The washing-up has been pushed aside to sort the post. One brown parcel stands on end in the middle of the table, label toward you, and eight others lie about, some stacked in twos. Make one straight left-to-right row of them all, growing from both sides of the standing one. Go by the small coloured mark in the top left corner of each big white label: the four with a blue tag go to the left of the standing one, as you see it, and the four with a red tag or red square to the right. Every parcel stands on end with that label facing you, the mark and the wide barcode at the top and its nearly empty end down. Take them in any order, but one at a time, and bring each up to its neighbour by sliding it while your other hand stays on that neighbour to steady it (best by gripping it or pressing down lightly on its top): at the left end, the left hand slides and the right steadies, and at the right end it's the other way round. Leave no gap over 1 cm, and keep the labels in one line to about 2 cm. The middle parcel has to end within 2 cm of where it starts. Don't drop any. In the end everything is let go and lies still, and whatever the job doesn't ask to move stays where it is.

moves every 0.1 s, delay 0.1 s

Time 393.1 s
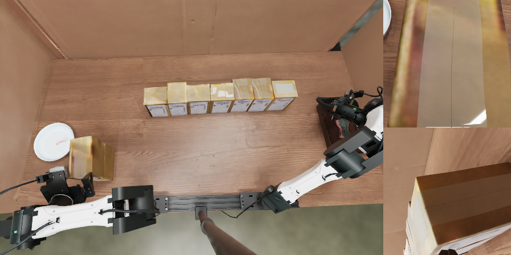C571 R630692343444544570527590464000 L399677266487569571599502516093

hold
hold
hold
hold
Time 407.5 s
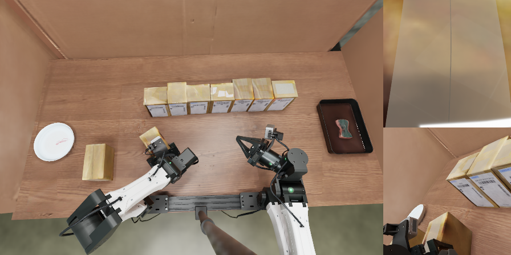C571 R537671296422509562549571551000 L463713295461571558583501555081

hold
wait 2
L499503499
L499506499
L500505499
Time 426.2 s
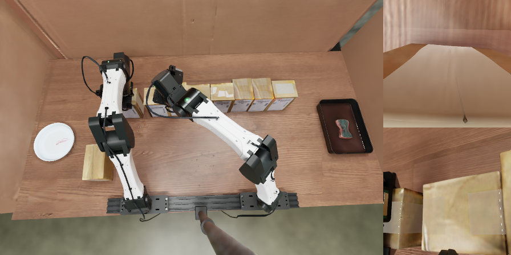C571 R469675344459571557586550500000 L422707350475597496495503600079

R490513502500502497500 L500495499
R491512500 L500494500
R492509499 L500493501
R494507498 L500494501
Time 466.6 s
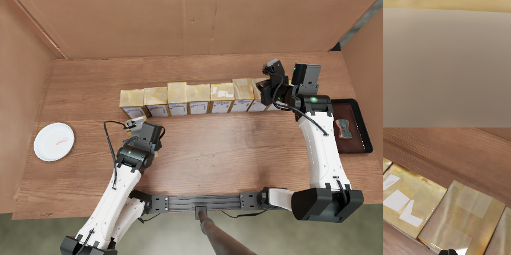C571 R559665344460565565586502551000 L446692302468580552591511539078

L455501499520483513490
L456501499519483513490
L457503500518483514490
L458505501518483514490
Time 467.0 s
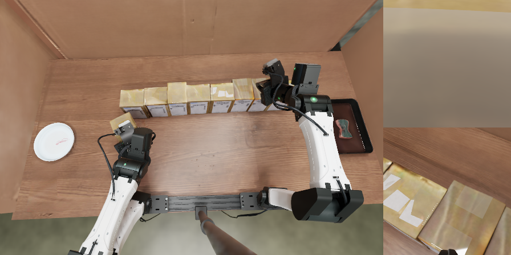C571 R559665344460565565586502551000 L434693306453562563583505556078

L460509502516484514490
L463511503514485514490
L467516502510487514490
L472521499506489513490
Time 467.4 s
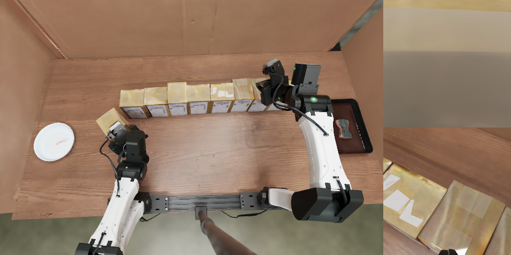C571 R559665344460565565586502551000 L424694312439541568573496568078

L476524495503491512490
L480525493502493511490
L485527490499495509490
L490527487496496507490
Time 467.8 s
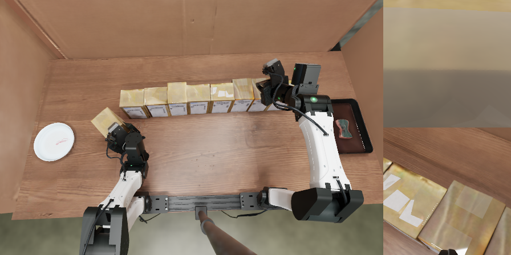C571 R559665344460565565586502551000 L418701315432529568570496572078

L493523486496496505490
L494517488498497504490
L495514488498497503490
L496513488498497502490
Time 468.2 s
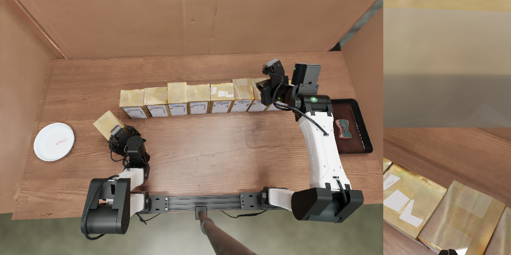C571 R559665344460565565586502551000 L417707314431528567569499572078

L497510488498497502490
L497508489499497502490
L497508489499497502490
L497508489499497501490
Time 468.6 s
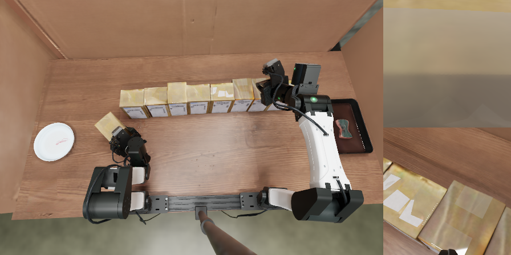C571 R559665344460565565586502551000 L417710314431528567569500572078

L497505488499497501490
L497501489500497501490
L497500490501497501490
L497500490501497501490
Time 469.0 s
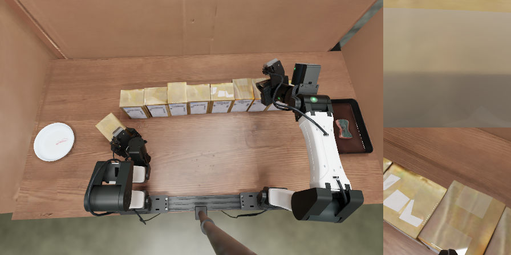C571 R559665344460565565586502551000 L417711314431528566569500572078

L497500489500497501490
L498500491
L498497495
L499496498
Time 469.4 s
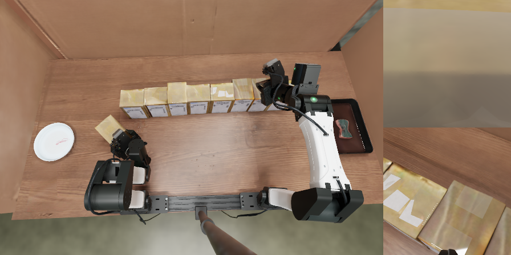C571 R559665344460565565586502551000 L416712312429529564568502574078

L500497499
hold
hold
L501499501
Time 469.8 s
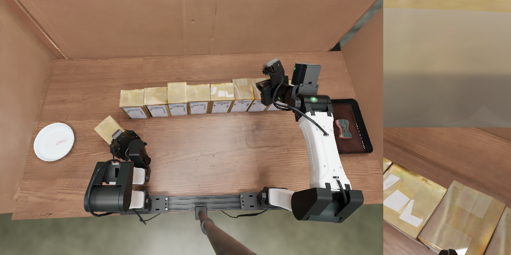C571 R559665344460565565586502551000 L416711311428528564567502574078

L501499501
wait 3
L501503501
L501506501
L500508500
L500510498497500500490
L500507499498500500516
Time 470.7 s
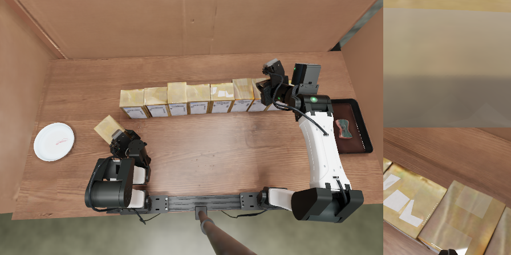C571 R559665344460565565586502551000 L416711312428526565567500574078

L500506499498500500516
L500507498497500500511
L500507498497500500500
L501506499
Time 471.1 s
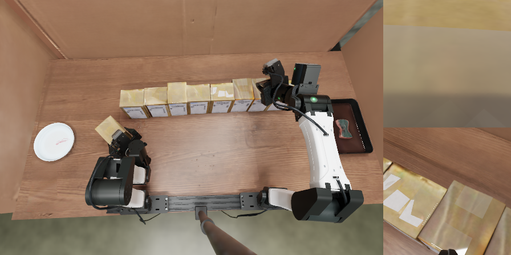C571 R559665344460565565586502551000 L416712311428526565567500574093

L500504499
L502493504500500498500
L505482508501501495500
L506474509504500493500
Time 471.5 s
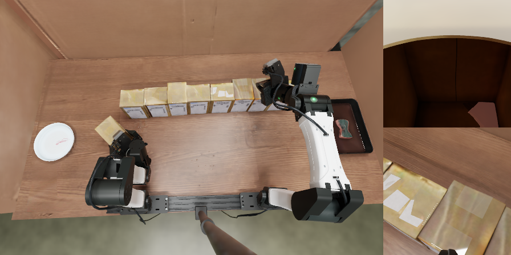C571 R559665344460565565586502551000 L416715309428534561567507574093

L508471510507500492500
L510479505503501491500
L510480503502501490500
L511478504502501488500
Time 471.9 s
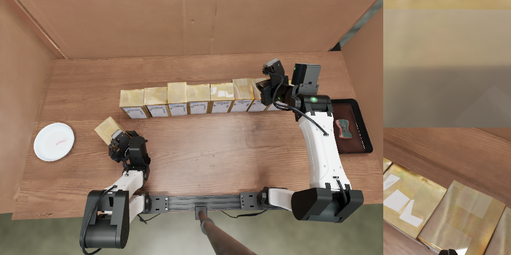C571 R559665344460565565586502551000 L418712306430543557566508575093

L512477505501501486500
L510477509500501484500
L507476513499500482500
L505477516497500480500
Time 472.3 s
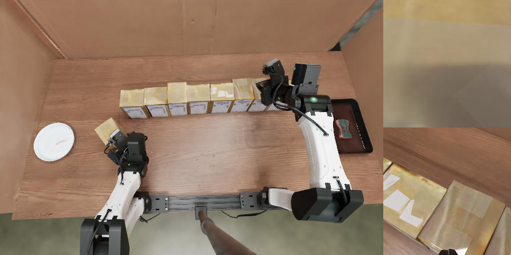C571 R559665344460565565586502551000 L420709304436558550566510574093

L502478515496500480500
L502482517495501479500
L501487516493502479500
L501489517492502479500
